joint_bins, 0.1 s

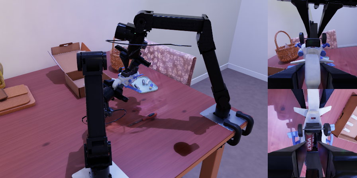R joints 47 114 116 -78 12 112, 314 -13 187, 32 4 -95, 86 40 31, 21. L joints -27 116 28 93 41 -171, 313 31 131, 40 -91 6, -88 -40 -23, 24. Camera -486 516 633, 71 -50 -50, -57 -82 0

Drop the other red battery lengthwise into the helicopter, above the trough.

128 128 129 127 128 128 60 128 128 128 128 128 128 0
